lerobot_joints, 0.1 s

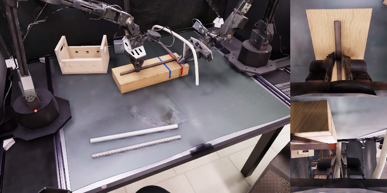R joints -12 0 69 -18 -50 11, 30 -98 95, -4 95 -32, -100 -2 6, 3. L joints 13 12 18 -1 51 10, 92 69 64, 0 -13 -99, 100 2 0, 12. Camera -619 305 596, 68 -26 -68, -36 -93 -1
{"right_j1.pos": -11.6, "right_j2.pos": 0.2, "right_j3.pos": 68.6, "right_j4.pos": -17.6, "right_j5.pos": -50.4, "right_j6.pos": 11.3, "right_grip.pos": 6, "left_j1.pos": 13.3, "left_j2.pos": 12.2, "left_j3.pos": 18.2, "left_j4.pos": -0.8, "left_j5.pos": 50.6, "left_j6.pos": 9.8, "left_grip.pos": 23}

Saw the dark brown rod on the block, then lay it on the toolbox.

{"right_j1.pos": -7.7, "right_j2.pos": -0.1, "right_j3.pos": 69.8, "right_j4.pos": -11.8, "right_j5.pos": -50.5, "right_j6.pos": 10.4, "right_grip.pos": 0, "left_j1.pos": 13.5, "left_j2.pos": 12.5, "left_j3.pos": 18.0, "left_j4.pos": -1.0, "left_j5.pos": 50.3, "left_j6.pos": 9.9, "left_grip.pos": 0}
